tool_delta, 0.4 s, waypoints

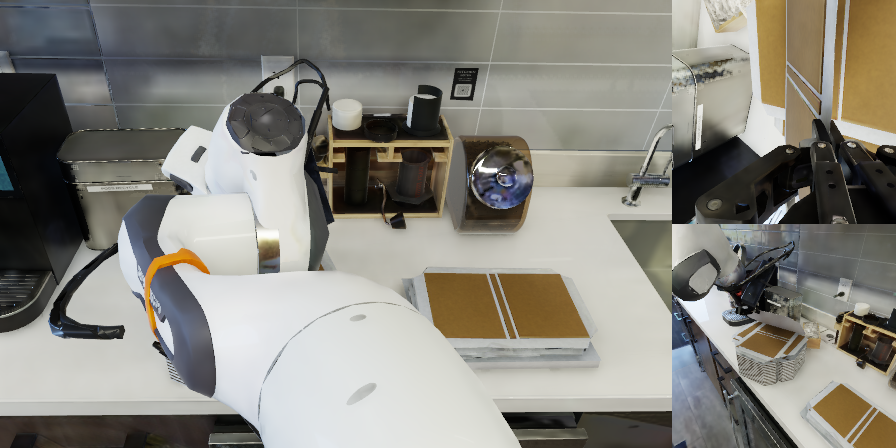R -142 510 632, -25 79 56, 30 61 -73, 4. Camera 777, 1 62 79, 100 -2 0

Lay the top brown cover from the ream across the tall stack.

R505565529504502500496
